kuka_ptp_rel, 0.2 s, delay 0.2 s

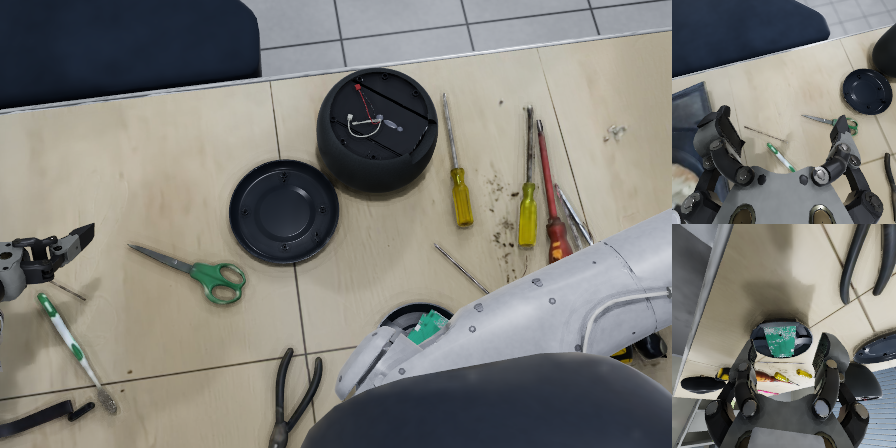R joints 19 -73 -13 -125 -5 -26 83, 229 -28 61, 9 -5 -99, 71 70 3, 82. L joints 79 -52 -111 -124 36 -4 -77, 455 346 165, 76 -22 -61, -26 -96 2, 121. Camera 176 47 856, 31 -4 -95, -14 -99 0

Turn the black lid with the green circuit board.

R: PTP_REL {A1 4.71, A2 -2.05, A3 -3.55, A4 0.02, A5 1.09, A6 0.26, A7 -4.32}
R: GRIP(81.7)
